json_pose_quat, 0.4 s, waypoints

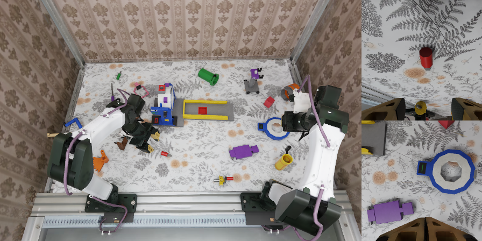R 238 -357 219, 48 9 -87, 0 -99 -10, 0. L 215 138 89, -16 -47 -87, 91 -41 6, 40. Camera -158 1 948, 49 3 -87, 0 -100 -3
{"right": {"position": [0.238, -0.357, 0.219], "rotation": [0.050, -0.967, 0.012, -0.248], "gripper": 0.000}, "left": {"position": [0.215, 0.138, 0.089], "rotation": [0.162, 0.815, 0.520, -0.201], "gripper": 0.040}}

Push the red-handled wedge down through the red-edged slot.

{"right": {"rotation": [0.050, -0.968, 0.013, -0.247]}, "left": {"position": [0.216, 0.138, 0.066], "rotation": [0.146, 0.792, 0.553, -0.212], "gripper": 0.041}}
